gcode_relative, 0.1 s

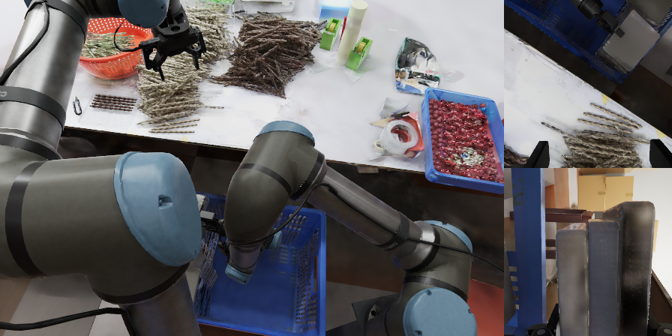R 474 176 -204, 46 88 -11, 4 10 99, 64. L 656 115 300, 0 0 -100, -27 96 0, 88. Camera 11 48 844, 52 -10 -85, -18 -98 0

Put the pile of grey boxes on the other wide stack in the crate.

T1 G91 G1 X-2.4 Y-2.3 Z-12.5 A0.1 B0.4 C1.2 S24.8
